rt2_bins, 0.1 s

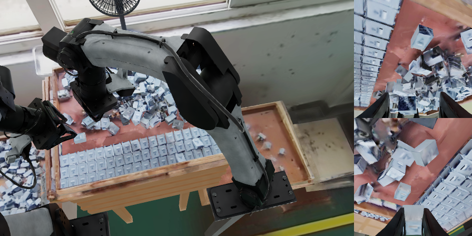R 263 112 104, -9 20 -98, -89 -46 -1, 19. L 239 183 105, 19 -44 -88, 92 40 0, 47. Camera -116 -6 737, 45 -11 -88, -22 -97 1

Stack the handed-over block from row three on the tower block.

0 129 131 128 128 128 126 241 128 128 128 128 128 128 129
